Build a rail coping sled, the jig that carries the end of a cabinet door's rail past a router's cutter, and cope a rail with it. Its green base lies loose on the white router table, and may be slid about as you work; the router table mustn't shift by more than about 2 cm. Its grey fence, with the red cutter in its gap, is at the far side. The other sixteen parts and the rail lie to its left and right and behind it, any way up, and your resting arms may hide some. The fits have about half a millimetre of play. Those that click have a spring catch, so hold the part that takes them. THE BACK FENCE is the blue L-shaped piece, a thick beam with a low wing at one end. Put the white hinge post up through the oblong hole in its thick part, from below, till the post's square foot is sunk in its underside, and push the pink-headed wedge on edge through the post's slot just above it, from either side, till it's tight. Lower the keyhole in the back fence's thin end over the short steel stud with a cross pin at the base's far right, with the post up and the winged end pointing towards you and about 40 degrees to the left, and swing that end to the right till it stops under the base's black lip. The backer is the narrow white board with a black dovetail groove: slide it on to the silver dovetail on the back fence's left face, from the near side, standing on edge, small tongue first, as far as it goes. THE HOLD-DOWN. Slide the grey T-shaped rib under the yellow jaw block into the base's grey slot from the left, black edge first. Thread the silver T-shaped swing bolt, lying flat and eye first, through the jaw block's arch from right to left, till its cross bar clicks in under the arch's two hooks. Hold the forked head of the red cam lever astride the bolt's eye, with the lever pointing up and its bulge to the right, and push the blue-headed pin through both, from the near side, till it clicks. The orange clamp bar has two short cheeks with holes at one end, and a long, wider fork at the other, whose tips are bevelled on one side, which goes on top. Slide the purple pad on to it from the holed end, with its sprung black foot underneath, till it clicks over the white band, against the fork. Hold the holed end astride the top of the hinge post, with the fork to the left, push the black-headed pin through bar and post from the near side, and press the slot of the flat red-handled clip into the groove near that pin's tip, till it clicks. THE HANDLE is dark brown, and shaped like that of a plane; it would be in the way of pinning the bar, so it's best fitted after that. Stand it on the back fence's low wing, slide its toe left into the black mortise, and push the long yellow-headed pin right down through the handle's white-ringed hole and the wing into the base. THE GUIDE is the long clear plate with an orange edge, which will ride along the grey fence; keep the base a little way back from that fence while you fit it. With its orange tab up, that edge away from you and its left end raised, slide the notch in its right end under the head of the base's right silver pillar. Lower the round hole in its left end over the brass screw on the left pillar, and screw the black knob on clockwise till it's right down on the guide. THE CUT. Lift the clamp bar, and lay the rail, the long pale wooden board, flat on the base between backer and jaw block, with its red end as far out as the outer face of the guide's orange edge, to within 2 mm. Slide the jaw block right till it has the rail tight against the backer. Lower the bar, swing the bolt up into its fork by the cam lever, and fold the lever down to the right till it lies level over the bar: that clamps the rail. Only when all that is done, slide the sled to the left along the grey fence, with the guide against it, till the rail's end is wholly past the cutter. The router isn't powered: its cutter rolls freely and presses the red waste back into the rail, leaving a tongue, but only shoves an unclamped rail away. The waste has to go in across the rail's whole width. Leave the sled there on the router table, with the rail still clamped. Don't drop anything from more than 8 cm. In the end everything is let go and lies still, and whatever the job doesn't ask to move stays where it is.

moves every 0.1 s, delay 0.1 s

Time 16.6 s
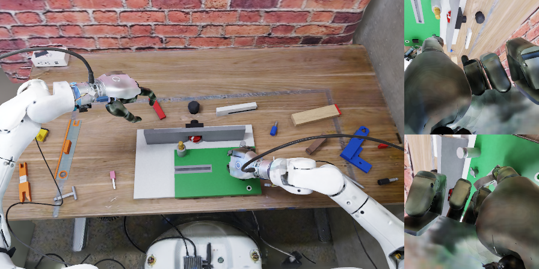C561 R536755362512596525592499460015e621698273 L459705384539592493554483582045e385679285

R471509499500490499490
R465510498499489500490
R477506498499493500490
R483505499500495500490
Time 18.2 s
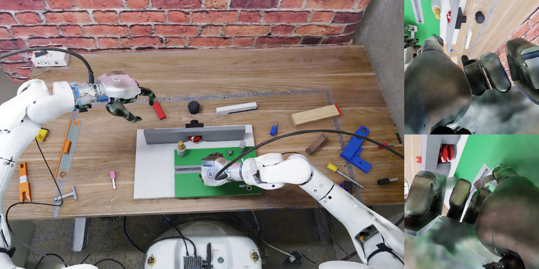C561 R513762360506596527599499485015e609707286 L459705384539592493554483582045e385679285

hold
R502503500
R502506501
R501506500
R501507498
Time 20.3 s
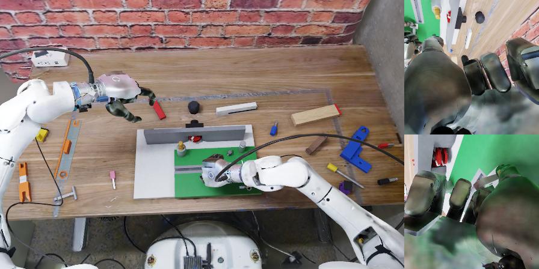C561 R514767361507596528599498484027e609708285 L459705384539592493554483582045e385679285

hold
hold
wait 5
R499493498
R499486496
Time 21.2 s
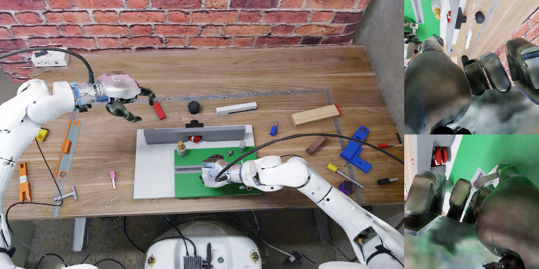C561 R514767361506596527599498484028e609708285 L459705384539592493554483582045e385679285

R499481496
R500481497
R499481496
R499481496
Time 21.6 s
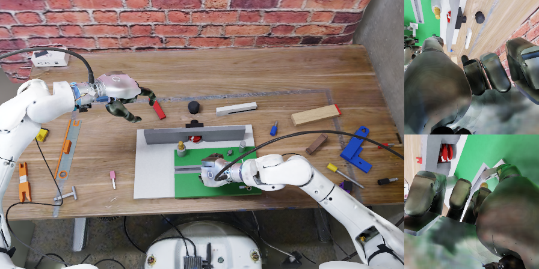C561 R513761359506596527599498484028e610706285 L459705384539592493554483582045e385679285

R514470500502502500524
R529459505503503499524
R537454509503505498511
R538454509503505499500
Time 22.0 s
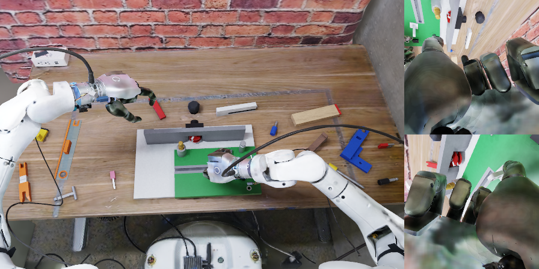C561 R520748358507596528598498481050e615700284 L459705384539592493554483582045e385679285

R541457510504505499500
R546462510504506498500
R541472507503506499500
R536479507503505499500
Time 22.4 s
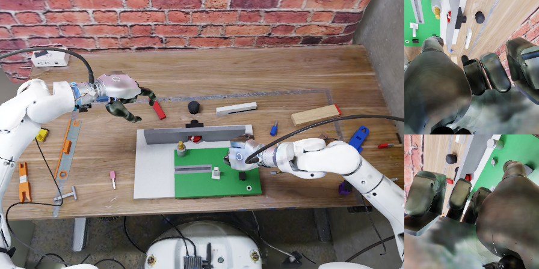C561 R536732362511595531597498474051e625688280 L459705384539592493554483582045e385679285

R534483505502504499500
R522489503501503499500e502501490
R524491504501504499500e499509490
R528490504501504500500
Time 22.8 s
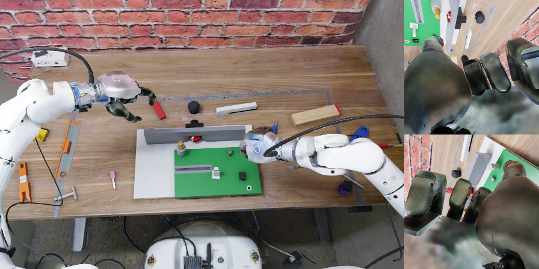C561 R547726364514594533595497469051e629682274 L459705384539592493554483582045e385679285

R537488506502505499500
R523492503501503500500
R524494503501503500500e498509491
R530495504502504499500e497512489
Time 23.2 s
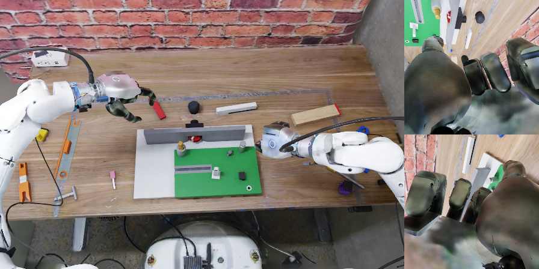C561 R558723366516593534593497464051e629683270 L459705384539592493554483582045e385679285

R537494506502506499500
R524496504501503500500
R524498504501503500500
R531499504502504500500
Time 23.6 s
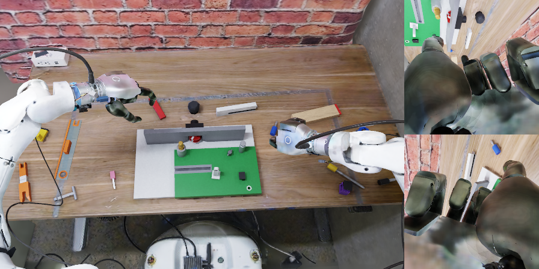C561 R569721369518592535591497460051e629686266 L459705384539592493554483582045e385679285

R538499505502505500500
R523499502501504500500e503494490
R523501503501504500500e504492489
R531505503501504499500
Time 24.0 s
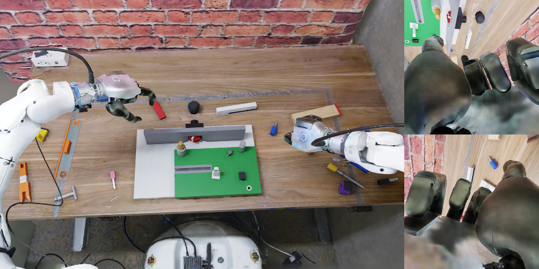C561 R580720371520591536589498455051e628688262 L459705384539592493554483582045e385679285

R538507504501505499500
R522504502
R522505502501503500500e503494489
R529509504502503500500e503493486
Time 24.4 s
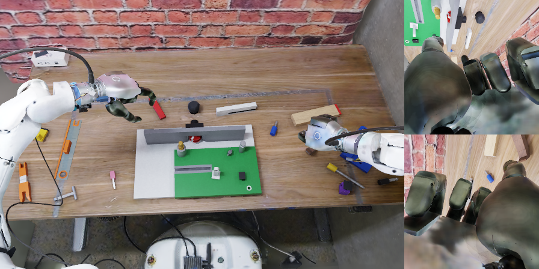C561 R592722373523590537587498450051e628689260 L459705384539592493554483582045e385679285

R537512504501505499500
R522508501500504500500
R520509501501503500500
R527513503501503500500e501496489
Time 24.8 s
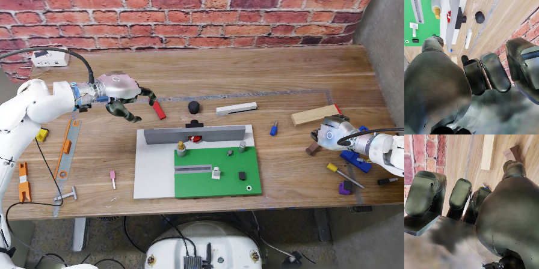C561 R603726375526589537584498446051e629688256 L459705384539592493554483582045e385679285

R533517503501505500500e502493489
R522512501500503499500
R519515500500502500500
R524519503501503500500
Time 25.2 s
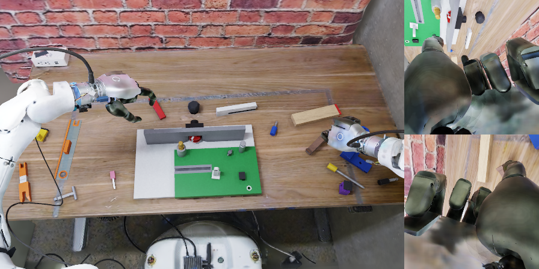C561 R613731377528588538582499442051e629688253 L459705384539592493554483582045e385679285

R529525502501504500500
R516517500
R514520500500502500500
R518525503501503500500
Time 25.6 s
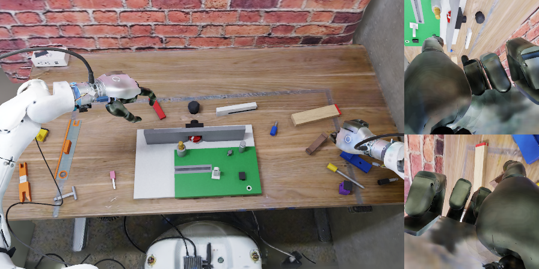C561 R622737378530587539579499439051e628689251 L459705384539592493554483582045e385679285

R523533501500504500500
R513522499
R512522500
R516526504501501500500
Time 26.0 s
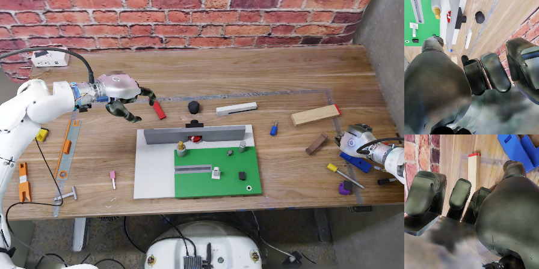C561 R629746380532587538577500436051e628691251 L459705384539592493554483582045e385679285

R519531504500503500500
R511522502
R507518504
R506516506
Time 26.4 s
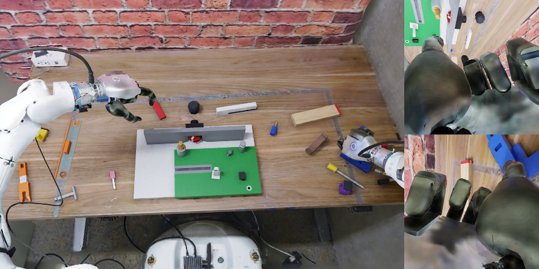C561 R635756381533587538576500434051e627692253 L459705384539592493554483582045e385679285

R506516506
R504513505
R503511504
R503509503e501497504
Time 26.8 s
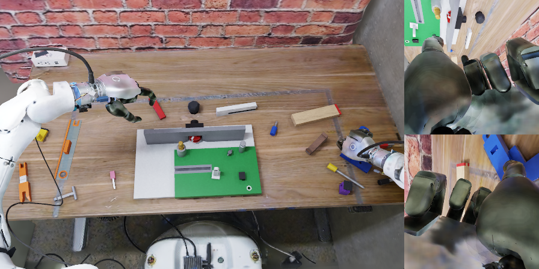C561 R637761384533587538575500434051e626693255 L459705384539592493554483582045e385679285

R503507503e502497504
R503507503
R502507502
R502507502
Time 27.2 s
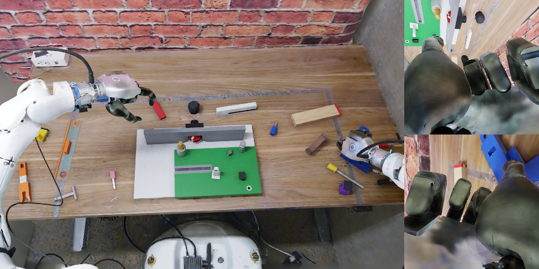C561 R638764385533587538575500434051e626693257 L459705384539592493554483582045e385679285

R501504502
hold
hold
hold
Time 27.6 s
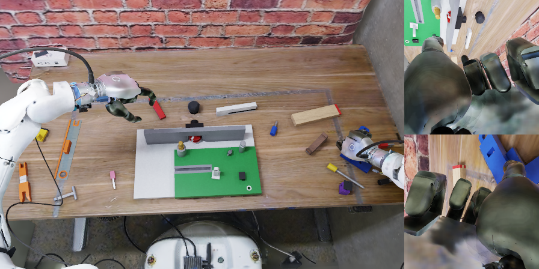C561 R639766385533587538575500434051e626693258 L459705384539592493554483582045e385679285

hold
R501503501
R503505502
R503507502
R503507503
R502507503
